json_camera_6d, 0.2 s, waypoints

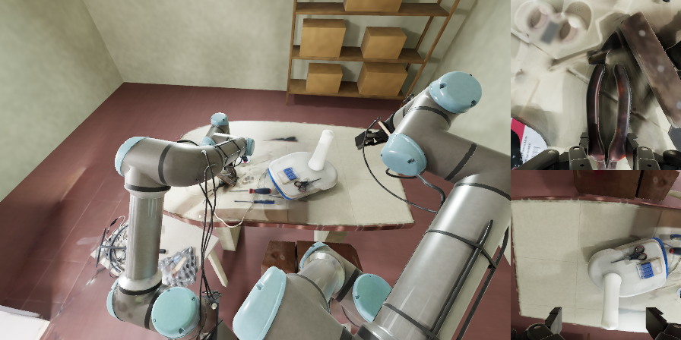R 363 -74 705, 2 21 98, -100 5 1, 88. L -149 -23 1247, 3 66 75, -88 37 -29, 41. Camera 940, -3 -65 -76
{"right": {"position": [0.363, -0.074, 0.705], "rotation": [0.048, 0.977, -0.207, -0.999, 0.052, 0.013], "gripper": 0.088}, "left": {"position": [-0.149, -0.023, 1.247], "rotation": [0.474, 0.656, -0.588, -0.880, 0.374, -0.292], "gripper": 0.041}}

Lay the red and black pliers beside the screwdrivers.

{"right": {"position": [0.363, -0.074, 0.705], "rotation": [0.048, 0.977, -0.207, -0.999, 0.052, 0.013], "gripper": 0.088}, "left": {"position": [-0.148, -0.042, 1.232], "rotation": [0.474, 0.656, -0.588, -0.880, 0.375, -0.292], "gripper": 0.001}}
